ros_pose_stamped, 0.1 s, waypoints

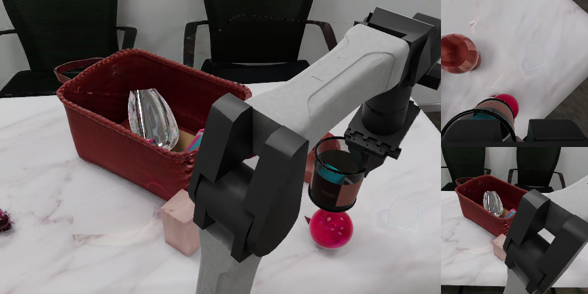R 335 113 209, 33 15 -93, 44 -90 1, 3. Camera -64 -199 675, 31 67 -68, 91 -43 0
pose: {position: {x: 0.3354, y: 0.1131, z: 0.2085}, orientation: {x: -0.956, y: -0.225, z: -0.182, w: 0.037}}
gripper: {position: 0.0032}

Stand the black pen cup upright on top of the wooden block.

pose: {position: {x: 0.2587, y: 0.1381, z: 0.2385}, orientation: {x: -0.941, y: -0.279, z: -0.182, w: 0.054}}
gripper: {position: 0.0000}
